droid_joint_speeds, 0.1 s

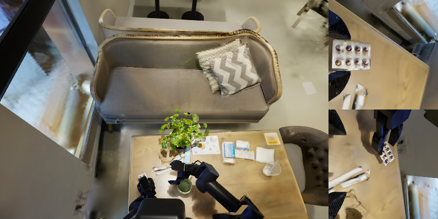R joints -8 -38 38 -113 3 38 48, 342 -50 157, 11 63 -77, 98 -18 0, 97. L joints 5 22 -51 -97 54 0 70, 313 124 63, 58 27 -77, 42 -91 0, 58. Camera 53 -20 1504, 50 -1 -87, -5 -100 -2

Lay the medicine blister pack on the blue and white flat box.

[0.00, 0.00, 0.00, 0.00, 0.00, 0.00, 0.00, 0.07, 0.00, 0.02, -0.01, -0.01, 0.02, -0.01, 0.00, 0.52]
